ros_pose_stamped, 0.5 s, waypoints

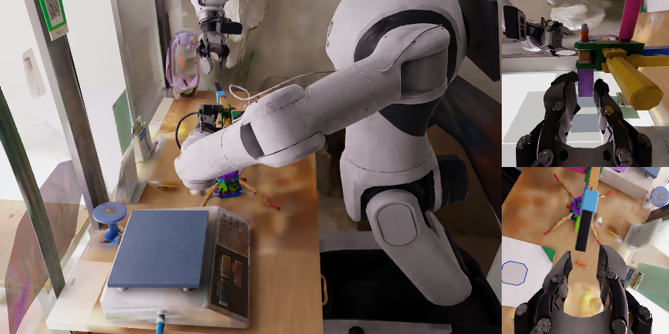R 437 -188 317, -15 65 -74, 87 44 21, 35. L 425 -3 279, 3 -100 -1, 2 1 -100, 19. Camera 245 1013 825, 6 -81 -58, -100 -7 0
right_pose: {position: {x: 0.4368, y: -0.1881, z: 0.3167}, orientation: {x: -0.458, y: -0.814, z: -0.263, w: 0.242}}
right_gripper: {position: 0.0345}
left_pose: {position: {x: 0.4247, y: -0.0029, z: 0.2787}, orientation: {x: -0.005, y: 0.711, z: -0.703, w: 0.016}}
left_gripper: {position: 0.0192}

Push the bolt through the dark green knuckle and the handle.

right_pose: {position: {x: 0.4464, y: -0.2114, z: 0.3302}, orientation: {x: -0.315, y: -0.931, z: -0.182, w: 0.028}}
right_gripper: {position: 0.0357}
left_pose: {position: {x: 0.4246, y: -0.0029, z: 0.2788}, orientation: {x: -0.004, y: 0.711, z: -0.703, w: 0.016}}
left_gripper: {position: 0.0040}
